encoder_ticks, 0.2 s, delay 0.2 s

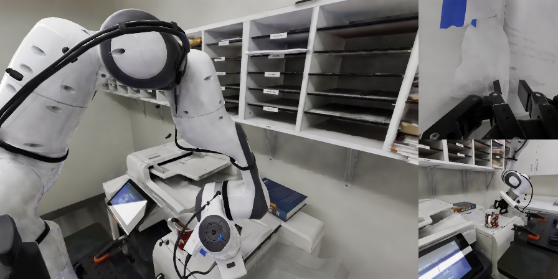R joints -33 33 7 -135 116 151 -60, 464 -160 23, 57 25 -78, 80 4 60, 28. Camera 10 -467 616, 70 63 -33, 67 -74 -1
1669,2419,2123,517,3373,3763,1361,28

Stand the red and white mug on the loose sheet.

1670,2418,2122,515,3374,3762,1359,28
